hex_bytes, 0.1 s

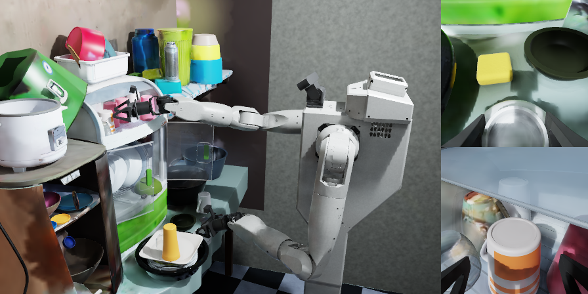R -448 464 1705, -98 12 -17, -17 -2 99, 84. L -97 1050 1722, -82 44 37, 42 1 91, 55. Base. Head -7 36. Camera 1116, 0 34 94, 100 0 0

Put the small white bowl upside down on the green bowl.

7E07F57497F87FA8030D785E8237F28007F68088DE800800800800800
